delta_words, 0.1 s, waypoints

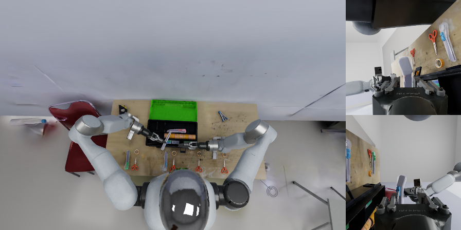R 53 1264 253, -100 0 1, 0 -100 1, 43. L -52 1279 276, 84 40 -38, -36 92 18, 29. Camera 1465, 0 94 35, 100 0 0

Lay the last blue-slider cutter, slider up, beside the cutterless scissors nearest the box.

R left 20 tipaway 0 open 1 L left 10 up 10 near 30 tipnear 4 ccw 12 tipright 11 close 29
